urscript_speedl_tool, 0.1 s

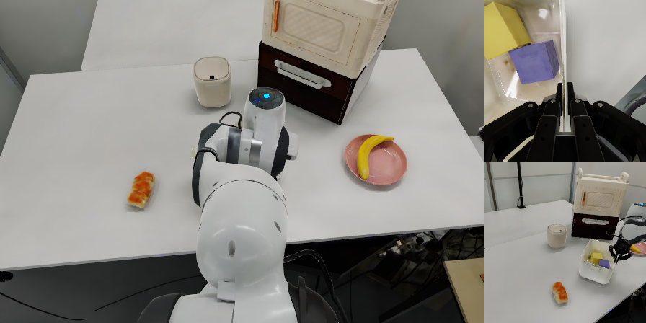R 34 828 504, -4 100 7, 58 8 -81, 9. Camera 944, -1 83 56, 100 1 0

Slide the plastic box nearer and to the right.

speedl(in_tool([0.005, 0.002, -0.001, -0.03, -0.03, 0.01]), a=5)
rq_move(254)
